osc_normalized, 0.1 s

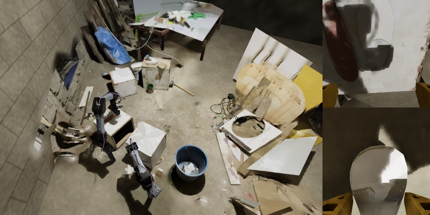R 66 -99 56, -3 -4 -100, 89 -46 -1, 50. L 293 465 429, -13 0 -99, -5 -100 1, 78. Camera -231 -598 1770, 51 41 -76, 63 -77 0

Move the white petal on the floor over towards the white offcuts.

[0.006, 0.015, -0.035, 0.010, -0.004, -0.016, 0.02, 0.000, 0.000, 0.000, 0.000, 0.000, 0.000, -0.69]
